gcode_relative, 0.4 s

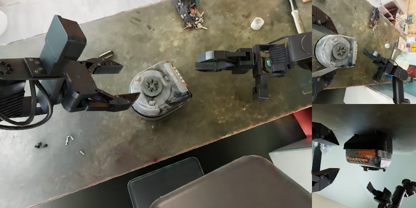R 418 -191 94, 34 94 -3, -7 6 100, 56. L 366 39 220, 12 -72 -68, -98 -21 5, 79. Camera 167 39 653, 28 -10 -96, -33 -95 0

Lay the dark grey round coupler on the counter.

T1 G91 G1 X-16.4 Y8.6 Z-11.7 A0.9 B4.5 C6.7 S52.9
T2 G91 G1 X-3.0 Y-8.3 Z-1.9 A-2.0 B-3.4 C-1.5 S77.9
